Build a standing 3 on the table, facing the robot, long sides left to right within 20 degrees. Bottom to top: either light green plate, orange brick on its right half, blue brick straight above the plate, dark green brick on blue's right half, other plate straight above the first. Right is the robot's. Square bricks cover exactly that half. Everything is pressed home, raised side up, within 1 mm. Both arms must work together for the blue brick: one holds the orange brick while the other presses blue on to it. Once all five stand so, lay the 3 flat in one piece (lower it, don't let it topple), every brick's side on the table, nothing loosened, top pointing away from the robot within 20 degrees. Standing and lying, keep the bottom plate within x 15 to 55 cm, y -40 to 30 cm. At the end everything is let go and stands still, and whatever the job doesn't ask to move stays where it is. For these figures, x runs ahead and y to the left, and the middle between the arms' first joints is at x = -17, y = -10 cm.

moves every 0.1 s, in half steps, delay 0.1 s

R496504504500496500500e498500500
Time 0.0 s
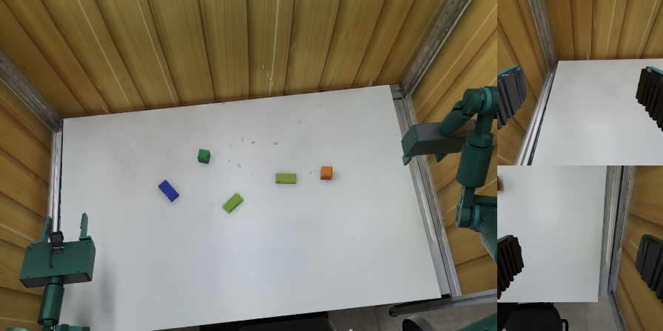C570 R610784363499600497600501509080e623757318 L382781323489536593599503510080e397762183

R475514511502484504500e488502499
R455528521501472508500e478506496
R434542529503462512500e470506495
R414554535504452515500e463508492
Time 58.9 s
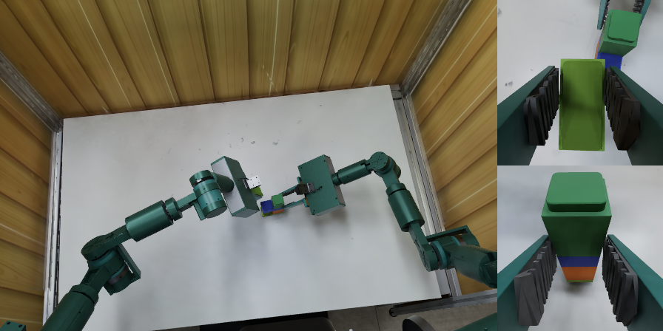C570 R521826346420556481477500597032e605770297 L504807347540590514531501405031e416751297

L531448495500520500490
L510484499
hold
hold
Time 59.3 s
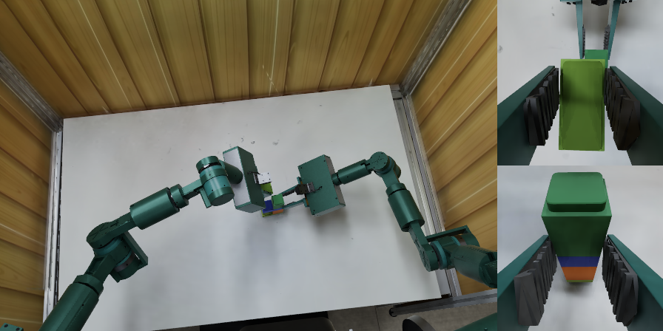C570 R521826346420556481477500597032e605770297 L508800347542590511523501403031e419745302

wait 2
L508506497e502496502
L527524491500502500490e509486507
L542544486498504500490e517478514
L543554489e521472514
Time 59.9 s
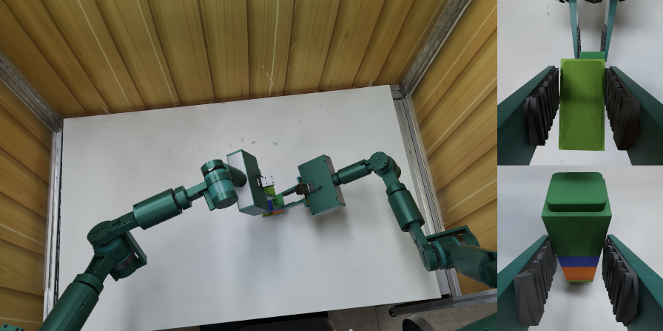C570 R521826346420556481477500597032e605770297 L513806345542590509521500402031e421743303

L532548497500498500490e517474514
L516532504e509484509
L506512503e502494502
hold
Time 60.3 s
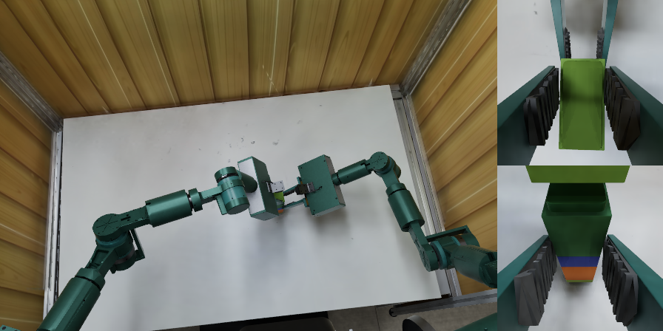C570 R521826346420556481477500597032e605770297 L517813345542590510523500403031e424739305

hold
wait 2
L496500498
L494500497502500498490
L496506498
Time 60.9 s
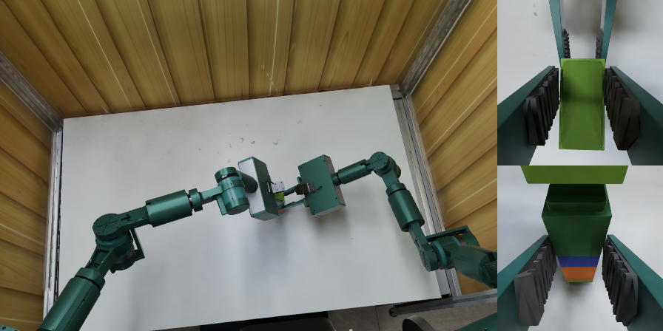C570 R521826346420556481477500597032e605770297 L517812345542590510522501403031e423740305

L500510500
L502508500
L500504500
hold
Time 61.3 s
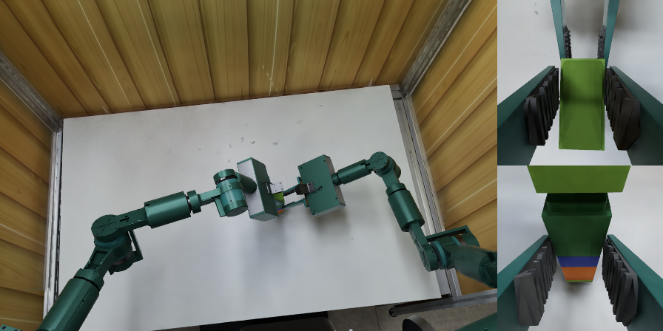C570 R521826346420556481477500597032e605770297 L517814345543590511523501403031e423740304

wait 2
L500502498
L500504496
L498506498
L498508500
L500508500
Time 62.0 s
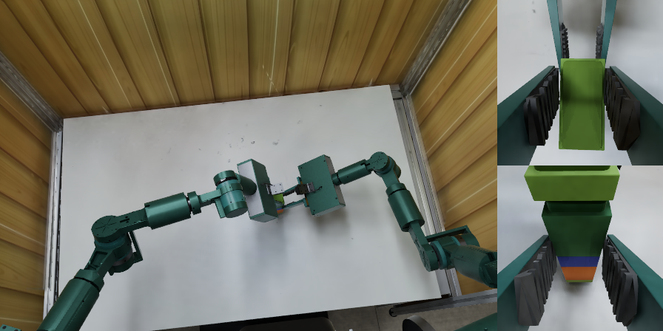C570 R521826346420556481477500597032e605770297 L517815344543590511522501403031e423741304

L500506500
L500506500
L500506498
L498506498
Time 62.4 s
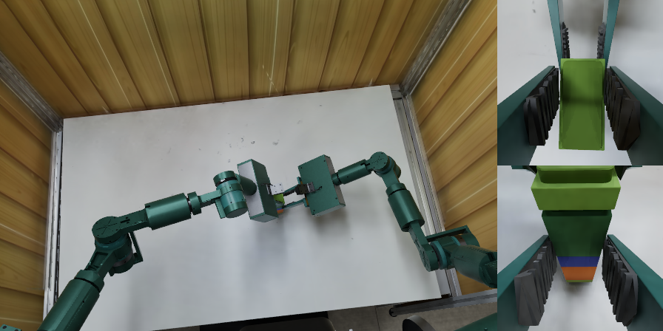C570 R521826346420557481477500597032e605770297 L517816344543590511523501403031e423741304

L496508500
L494508497
L494508497e493496505
L500500500
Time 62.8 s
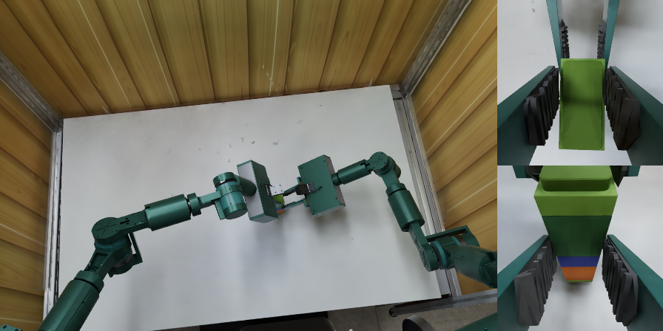C570 R521826346420557481477500597032e605770297 L517816344544589511523501403031e422741304

L500500500
L498504498
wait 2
L500500500500500500528
L502496502500500500528
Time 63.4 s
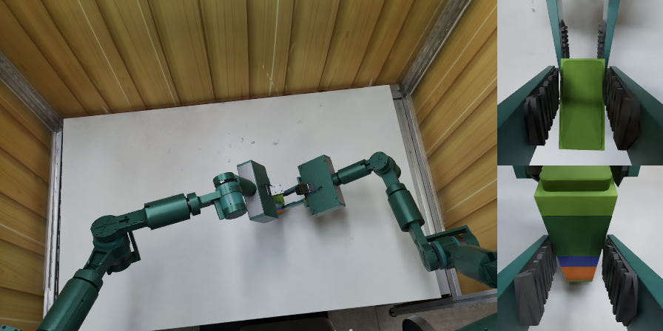C570 R521826346420557481477501597032e605770297 L517816344543590511523501403035e422741304

L500498500500500500523
L500500500500500500512
L479482494
L457464487
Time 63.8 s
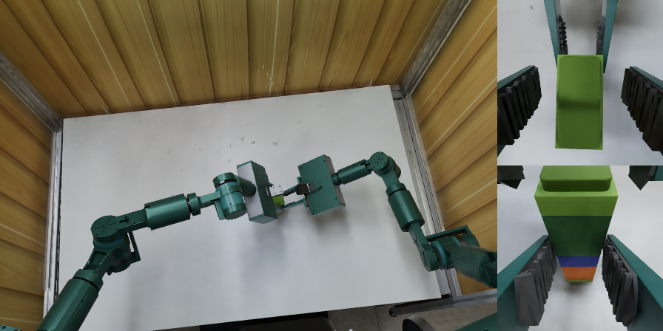C570 R521826346420557481477501597032e605770297 L515816343543590510522501402058e419741305

L444452494
L444442498
L444438498
L444438498
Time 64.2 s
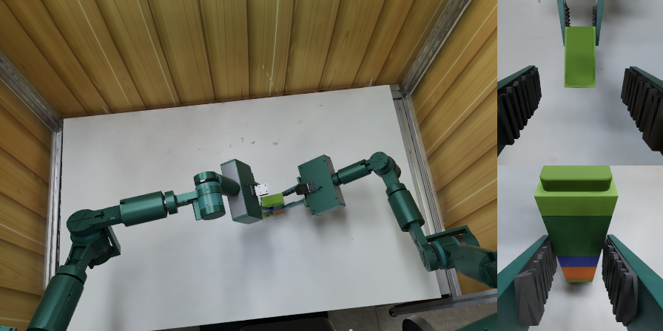C570 R521826346420556481477501597032e605770297 L504804341543590511522501402058e407739308

L444438498
L444436498
L466464498
L490490501
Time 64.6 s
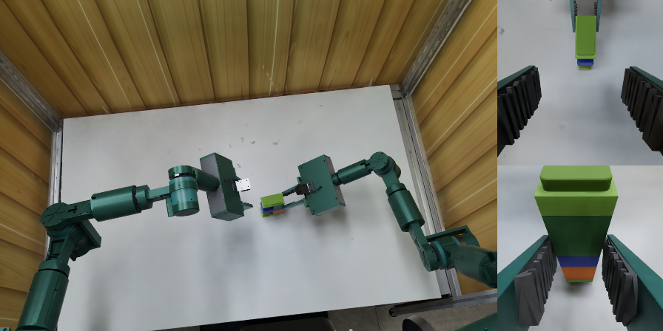C570 R521826346420556481477501597032e605770297 L494792341543590511522502403058e397735310

hold
hold
R500498500500500500540
R500498500500500500540
R500500500500500500540
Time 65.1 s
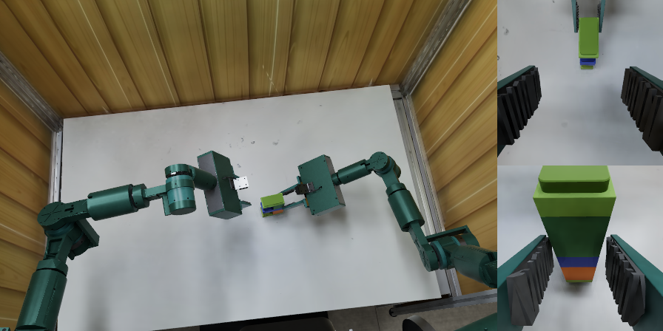C570 R520826346420556481477500597048e606770297 L494792341543590511522501403058e396735310

R500500500500500500532
R520478504500500500521
R539458508500500500509
R524454503499514492500
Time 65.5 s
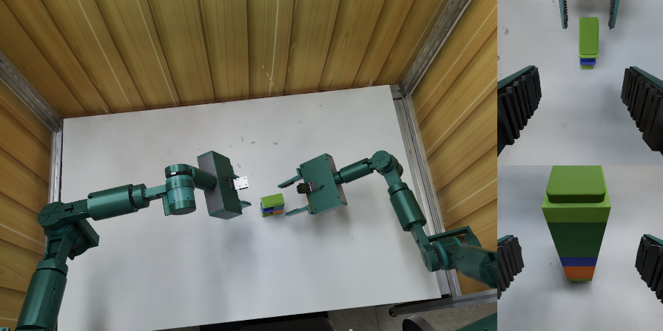C570 R524822347420556481477500597080e607772294 L494792341543590511522501403058e396735310

R499454492498528484500
R488452485500532482500
R489452487500532482500
R489454487500532482500
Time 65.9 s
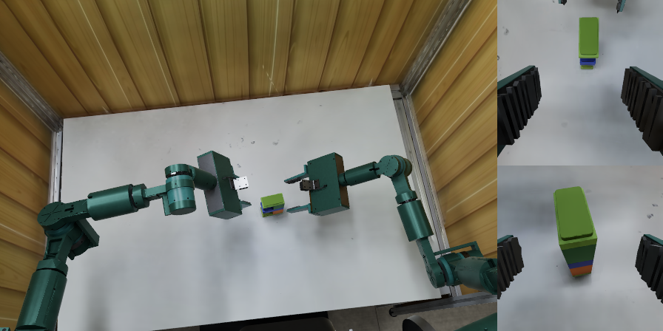C570 R523811346425566499501504600080e608775286 L494792341543590511522501403058e396735310

R489454487500532482500
R490452485500530482500
R489452487500530482500
R487452487498532482500
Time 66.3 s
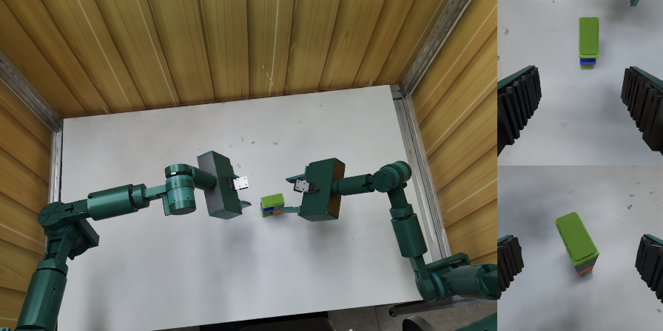C570 R521801343437576515526503597080e600775280 L494792341543590511522501403058e396735310

R487450487498532482500
R489448489500530482500
R489448489500532482500e448476518
R487448487498532482500e450472533
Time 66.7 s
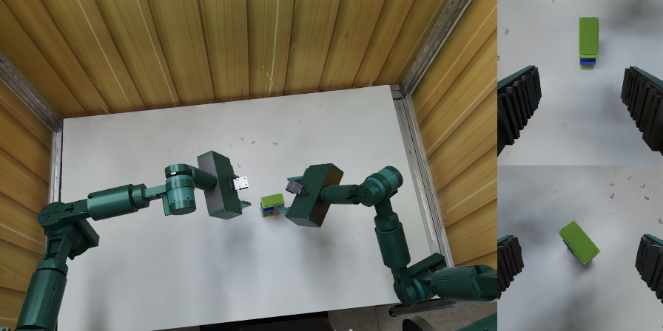C570 R519790340456585528551499586080e586771279 L494792341543590511522501403058e396735310

R489448489500530480500
R493468493501518490500
R496488498e495494511
Re507500511
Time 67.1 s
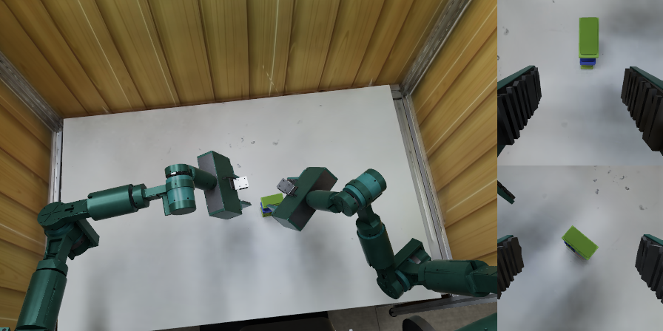C570 R517784339464587533560495579080e580768282 L494792341543590511522501403058e396735310

hold
R500502500e498498502
R498506498498502498500e500498502
R494512495496506498500e500498504
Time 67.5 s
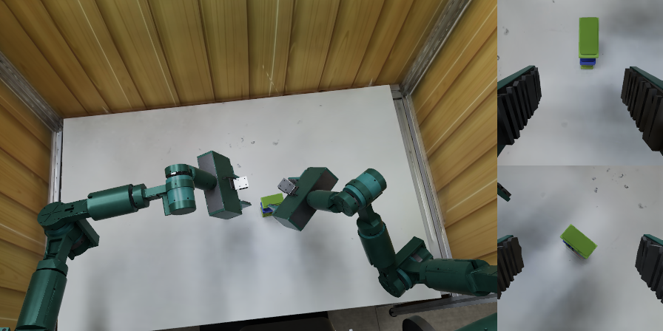C570 R517785338465588532561495579080e581768283 L494792341543590511522501403058e396735310

R493518493496510498500e502500502
R493524491496512496500e502500500
R491530491499514494500e502500500
R491534489499516494500e504500500
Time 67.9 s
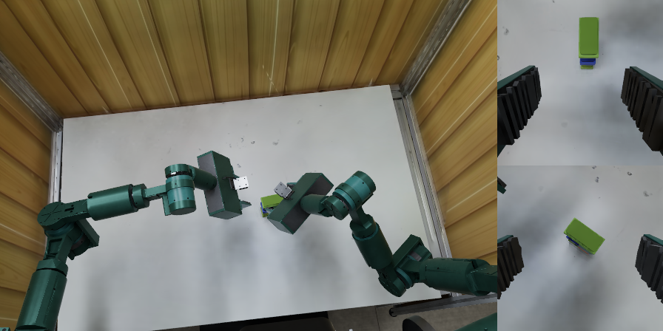C570 R515791336472590533569495572080e581768283 L494792341543590511522501403058e396735310

R491538487499518494500e502500500
R491542489501520492500e502500500
R493544487503522492500e504500500
R495546487505522492500e506502501
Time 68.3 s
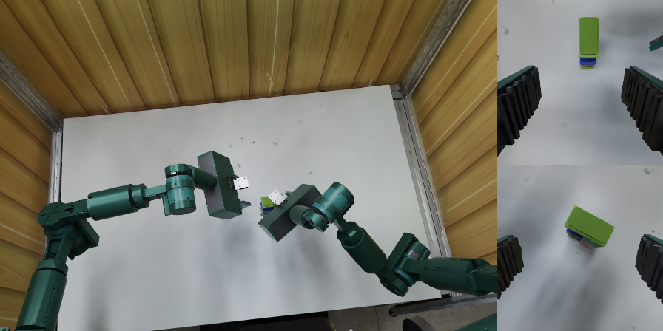C570 R514799333481591537578492562080e582768283 L494792341543590511522501403058e396735310

R497548490509522493500e506502501
R499548492513524493500e506502501
R501548492517524496500e506502501
R505544494518522498500e508502503
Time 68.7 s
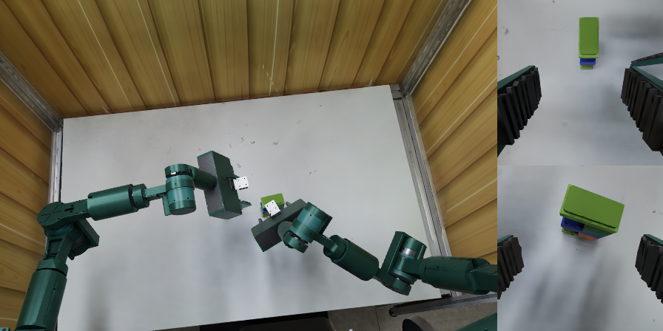C570 R514809331492588547588484545080e583768283 L494792341543590511522501403058e396735310

R504542496520520498500e508502503
R506540501524518501500e506500503
R506536503526516503500e510502505
R506534505527512507500e508502505
